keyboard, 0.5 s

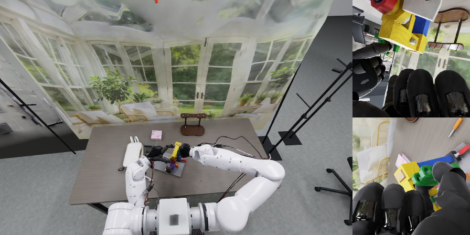R 54 993 538, 19 87 46, 94 -3 -33, 21, tips -15 -134 205, -4 -157 197, -10 -118 108, 4 -116 106, 15 -113 97. L -55 972 496, 87 50 -6, 24 -30 92, 73, tips -47 115 200, -28 198 196, -8 128 111, 4 125 96, 20 119 86. Camera 1268, -1 76 65, 100 1 0

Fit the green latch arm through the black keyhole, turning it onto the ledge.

R> a4 w2 x21 L> z2
